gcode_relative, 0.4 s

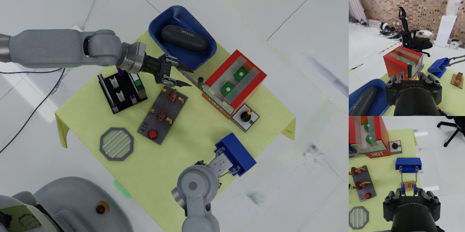R 509 -230 203, 25 -2 -97, -11 -99 -1, 44. L 676 26 201, 52 -67 -53, -79 -62 0, 43. Camera 361 -228 1448, 15 16 -98, 72 -69 0

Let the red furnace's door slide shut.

T1 G91 G1 X7.0 Y-0.8 Z-18.7 A0.0 B0.0 C0.0 S42.0
T2 G91 G1 X0.0 Y0.0 Z0.0 A0.0 B0.0 C0.0 S43.7
